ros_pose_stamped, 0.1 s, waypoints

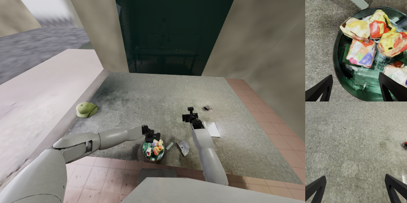R 590 -278 294, 78 -7 -63, 3 -99 15, 89. L 405 69 148, -9 -33 -94, -99 15 4, 68. Base. Camera 158 60 1028, 63 1 -77, 1 -100 0
right_pose: {position: {x: 0.5900, y: -0.2784, z: 0.2941}, orientation: {x: 0.901, y: 0.046, z: 0.427, w: 0.061}}
right_gripper: {position: 0.0889}
left_pose: {position: {x: 0.4053, y: 0.0687, z: 0.1484}, orientation: {x: 0.644, y: -0.745, z: 0.099, w: 0.143}}
left_gripper: {position: 0.0679}
base: {forward: 0.0000, left: 0.0000, turn_left: 0.000}

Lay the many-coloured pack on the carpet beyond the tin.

right_pose: {position: {x: 0.5900, y: -0.2784, z: 0.2940}, orientation: {x: 0.901, y: 0.046, z: 0.427, w: 0.061}}
left_pose: {position: {x: 0.4113, y: 0.0667, z: 0.1464}, orientation: {x: 0.612, y: -0.774, z: 0.098, w: 0.126}}
left_gripper: {position: 0.0683}
base: {forward: -0.0003, left: -0.0002, turn_left: 0.000}
